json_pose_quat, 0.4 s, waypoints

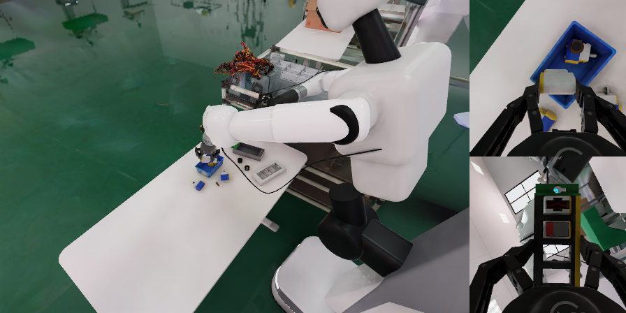R 404 41 397, 12 99 -3, -52 3 -85, 64. L 584 205 109, 40 -11 -91, -62 -77 -18, 48. Camera -136 689 997, 50 -49 -71, -69 -72 0
{"right": {"position": [0.404, 0.041, 0.397], "rotation": [0.679, -0.679, 0.237, 0.149], "gripper": 0.064}, "left": {"position": [0.584, 0.205, 0.109], "rotation": [0.018, -0.916, 0.341, -0.210], "gripper": 0.048}}

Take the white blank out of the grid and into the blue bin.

{"right": {"position": [0.403, 0.039, 0.399], "rotation": [0.683, -0.673, 0.237, 0.156], "gripper": 0.048}, "left": {"position": [0.593, 0.206, 0.101], "rotation": [0.053, -0.904, 0.371, -0.207], "gripper": 0.032}}
